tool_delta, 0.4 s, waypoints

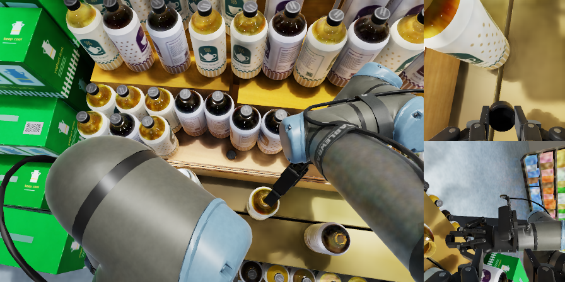R 88 624 77, -58 50 -64, -37 -86 -34, 49. L -27 842 25, 31 89 33, 3 33 -94, 31. Camera 966, -7 95 32, 100 7 0

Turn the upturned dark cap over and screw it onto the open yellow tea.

R538485488483489507501 L597472441528560448470
